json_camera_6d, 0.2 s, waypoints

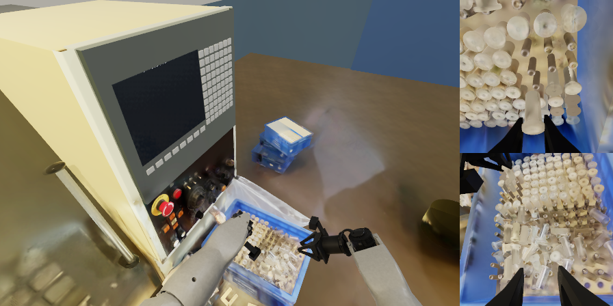R 265 345 832, -71 33 63, 53 -34 77, 30. L 14 367 920, -12 62 78, -66 54 -53, 19. Base. Camera 1049, -3 -76 -65
{"right": {"position": [0.265, 0.345, 0.832], "rotation": [-0.466, -0.882, -0.067, 0.533, -0.340, 0.775], "gripper": 0.030}, "left": {"position": [0.014, 0.367, 0.920], "rotation": [0.745, 0.572, -0.343, -0.657, 0.540, -0.527], "gripper": 0.019}, "base": [0.000, 0.000, 0.000]}

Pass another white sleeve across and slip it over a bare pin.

{"right": {"position": [0.265, 0.343, 0.831], "rotation": [-0.465, -0.883, -0.066, 0.533, -0.338, 0.776], "gripper": 0.032}, "left": {"position": [0.012, 0.371, 0.924], "rotation": [0.746, 0.571, -0.342, -0.655, 0.540, -0.528], "gripper": 0.013}, "base": [0.000, 0.000, 0.000]}
